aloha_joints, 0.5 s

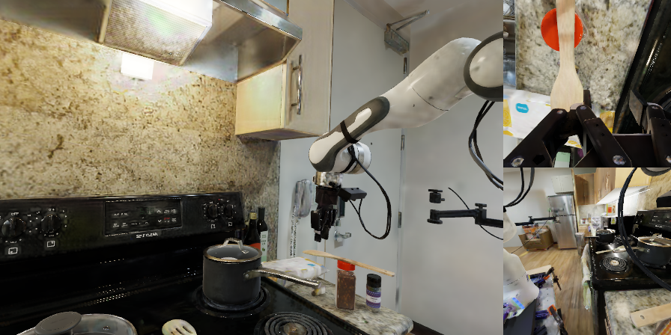R joints -12 14 -25 -109 11 126 -26, 518 -355 223, 9 -1 -100, 27 96 2, 47. Camera 342 505 439, 46 -89 1, -89 -46 4
[-0.214, 0.239, -0.430, -1.903, 0.185, 2.200, -0.448, 0.53]

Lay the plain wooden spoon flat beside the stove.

[-0.267, 0.304, -0.463, -1.846, 0.161, 2.124, -0.479, 0.54]
